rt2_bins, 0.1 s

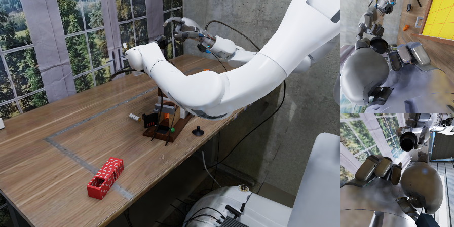R 593 -49 323, 25 94 -22, -90 14 -40, 59, tips -76 -126 231, -76 -199 231, -38 -144 129, -10 -143 128, 2 -156 117. L 598 6 285, -23 -95 19, 57 -29 -77, 55, tips -71 132 224, -71 200 225, -30 148 125, -9 148 127, 6 160 114. Camera -58 863 550, 51 -71 -48, -81 -58 0

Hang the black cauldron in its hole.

0 128 128 128 128 128 128 98 128 128 128 128 128 128 128 128 128 128 128 128 128 128 128 128 127 128 128 128 127 147 128 128 128 128 128 128 128 128 128 128 128 128 128 128 128
